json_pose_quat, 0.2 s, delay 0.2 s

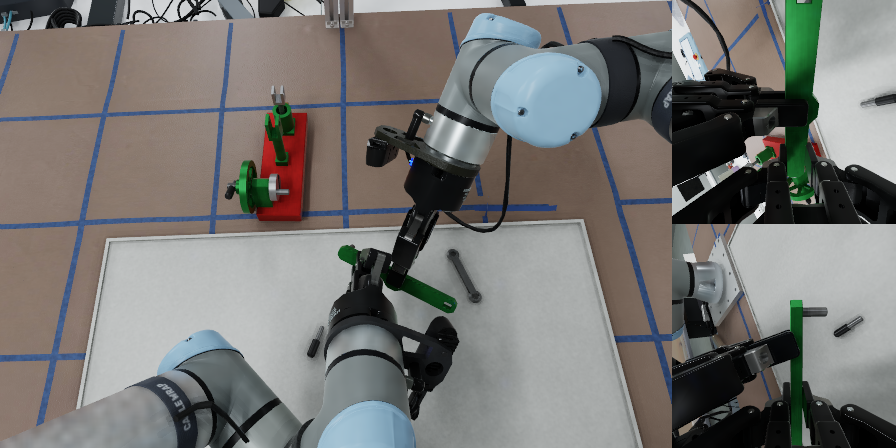R 373 -68 178, -61 35 -71, 61 -35 -71, 14. L 385 -23 183, 75 -4 -67, -61 35 -71, 20. Camera 176 -4 792, 41 2 -91, -2 -100 -4
{"right": {"position": [0.373, -0.068, 0.178], "rotation": [0.330, -0.800, -0.463, 0.192], "gripper": 0.014}, "left": {"position": [0.385, -0.023, 0.183], "rotation": [0.326, -0.514, 0.754, -0.248], "gripper": 0.020}}

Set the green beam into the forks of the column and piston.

{"right": {"position": [0.380, -0.072, 0.190], "gripper": 0.025}, "left": {"gripper": 0.000}}
